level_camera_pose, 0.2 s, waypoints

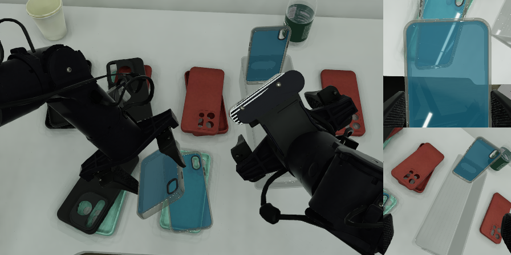R 114 460 276, -8 68 73, 83 -36 42, 99. L -52 544 241, 49 86 -17, 84 -41 35, 74. Camera 691, 0 86 50, 100 0 0
R529615319492568573583464542099 L487636310549586483584459535074

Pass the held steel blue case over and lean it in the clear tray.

R524615304483558580571451551100 L496628308569568475570447548064
